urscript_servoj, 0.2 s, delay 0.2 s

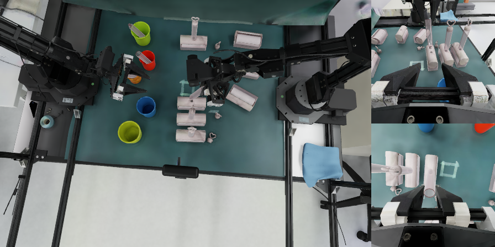R joints 8 -3 20 -2 50 1, -46 -54 172, -4 39 -92, 99 12 1, 20. L joints -8 -28 74 -2 -31 2, -39 144 168, -11 -96 -27, -99 11 1, 42. Camera -315 -9 901, 20 1 -98, 8 -100 1
servoj([0.1319, -0.0496, 0.3444, -0.0305, 0.8748, 0.0113]) # right
rq_move(180) # right
servoj([-0.1320, -0.4867, 1.2903, -0.0430, -0.5381, 0.0308]) # left
rq_move(93) # left

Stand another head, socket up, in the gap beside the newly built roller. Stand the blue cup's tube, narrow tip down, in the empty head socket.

servoj([0.1367, -0.0270, 0.3478, -0.0334, 0.8751, 0.0273]) # right
rq_move(254) # right
rq_move(92) # left
